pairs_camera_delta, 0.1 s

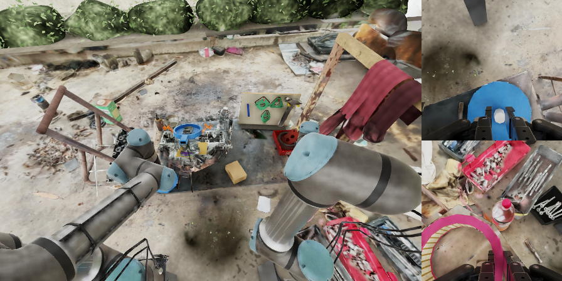R 498 169 980, 23 73 64, -58 64 -51, 15. L -259 183 898, 2 63 77, -97 -19 18, 21. Camera 924, -2 -63 -77

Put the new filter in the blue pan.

R: position x=-8 y=-7 z=-20 rotation rx=+0.3 ry=+0.0 rz=+0.0 grip=-15 | L: rotation rx=-0.1 ry=+0.0 rz=-0.1 grip=-1
